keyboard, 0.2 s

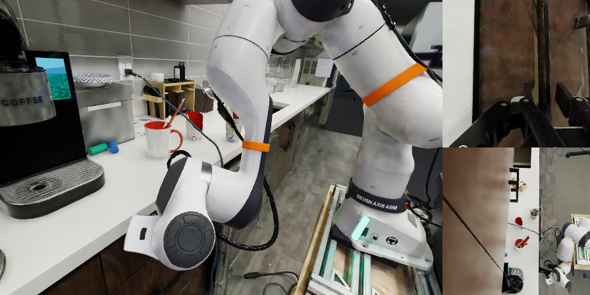R -112 469 440, -26 70 67, 65 64 -41, 32. Camera 554, 4 40 92, 100 -9 0

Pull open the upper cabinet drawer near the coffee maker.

> x1
